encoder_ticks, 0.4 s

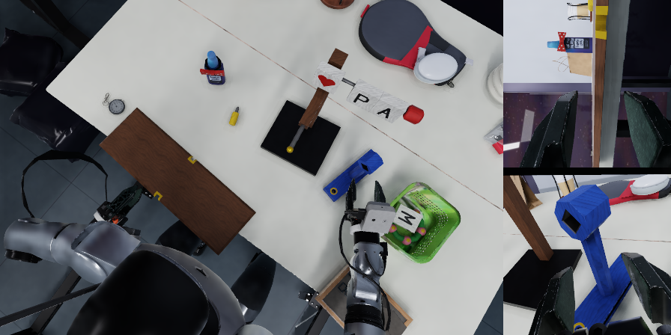R joints -38 -68 57 9 65 -21 4, 380 -160 107, 85 50 -18, 51 -86 1, 44. L joints 30 59 -55 12 32 13 91, 81 255 3, 100 -10 0, 0 1 -100, 34. Camera 137 -44 833, 18 13 -98, 59 -81 0
1617,1279,2695,2150,2791,1808,2089,44,2394,2724,1426,2189,2414,2199,3088,34

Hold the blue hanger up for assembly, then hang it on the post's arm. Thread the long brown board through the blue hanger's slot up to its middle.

1527,1410,2703,2300,2775,1848,2120,39,2358,2755,1441,2095,2395,2239,2989,30
